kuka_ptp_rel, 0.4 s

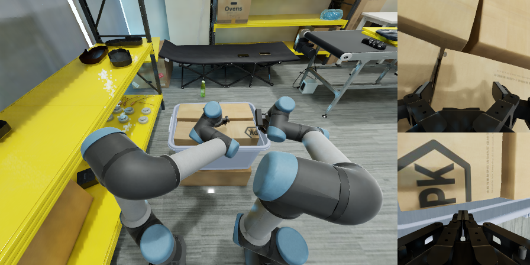R joints -200 -89 113 -137 -79 -107, 584 -271 553, 42 4 -91, 91 -2 42, 1. L joints -221 -82 109 -147 -78 -52, 589 -11 561, 51 -16 -84, 18 -94 29, 85. Camera -120 77 1240, 69 3 -72, 2 -100 -2

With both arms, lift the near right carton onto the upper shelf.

R: PTP_REL {A1 0.94, A2 -0.13, A3 0.18, A4 -0.21, A5 -0.36, A6 0.88}
R: GRIP(0.0)
L: PTP_REL {A1 -0.22, A2 0.47, A3 0.05, A4 -0.51, A5 0.11, A6 -0.20}
L: GRIP(85.0)
